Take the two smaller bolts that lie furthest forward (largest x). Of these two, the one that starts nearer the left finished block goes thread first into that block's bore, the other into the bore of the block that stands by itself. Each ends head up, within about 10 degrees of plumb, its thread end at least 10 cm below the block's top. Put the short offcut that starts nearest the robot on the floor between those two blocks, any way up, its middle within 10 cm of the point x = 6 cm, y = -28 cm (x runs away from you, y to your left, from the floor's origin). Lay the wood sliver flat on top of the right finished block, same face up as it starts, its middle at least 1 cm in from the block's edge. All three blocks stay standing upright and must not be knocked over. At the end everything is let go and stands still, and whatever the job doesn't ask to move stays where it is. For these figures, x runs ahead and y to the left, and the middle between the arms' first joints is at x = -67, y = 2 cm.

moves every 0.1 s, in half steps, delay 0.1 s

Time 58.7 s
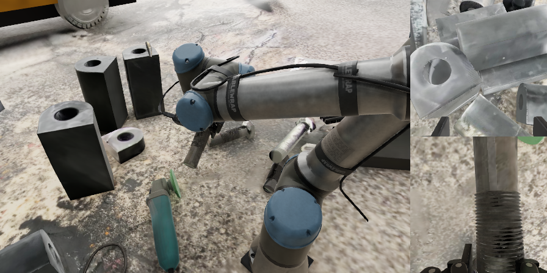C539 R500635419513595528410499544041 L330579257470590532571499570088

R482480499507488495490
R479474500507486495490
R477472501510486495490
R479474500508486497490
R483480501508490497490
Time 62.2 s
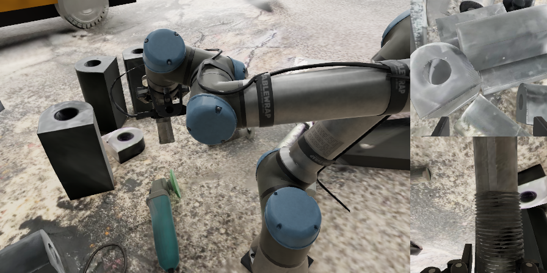C539 R467602416482574565403499474041 L330579257470590532571499570088

R480482501509490502490
R479480500509488502490
R473474500510486504490
R475474501510486504490
R475476501510486504490
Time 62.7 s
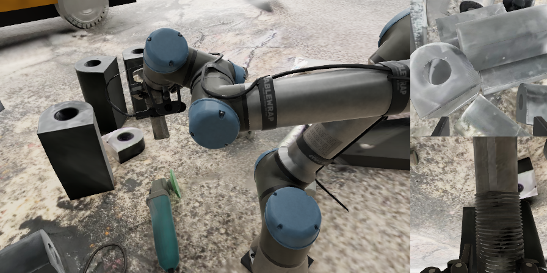C539 R462598416474570567406499465041 L330579257470590532571499570088

R482480499507490501490
R482482499506490503490
R479478500507490504490
R472474501509486505490
R473478500510486504490
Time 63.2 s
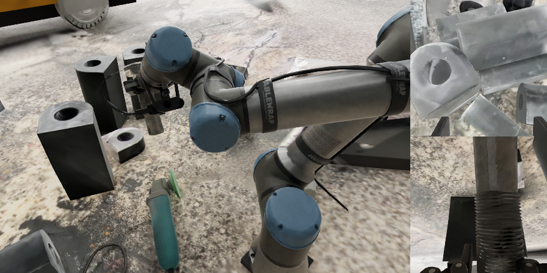C539 R457593415466565567410498456041 L330579257470590532571499570088

R473478500510486504490
R480484498507490504490
R480480501507490504490
R479482500507488504490
R473478500507486504490
